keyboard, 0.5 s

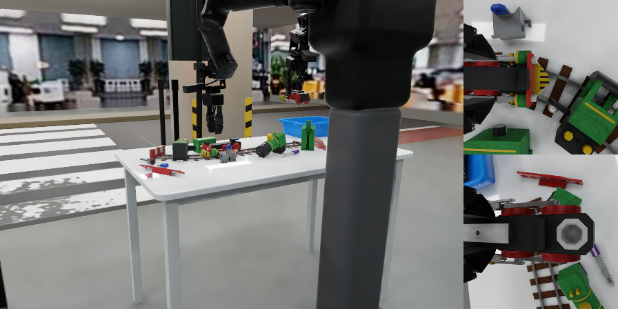R 278 85 1567, -3 97 25, -96 5 -28, 36. L -73 233 1403, 3 100 2, -54 0 84, 45. Camera 344, 0 23 97, 100 0 0

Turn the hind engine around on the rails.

R> d5 f15 w22 k1 e21 j1 x36
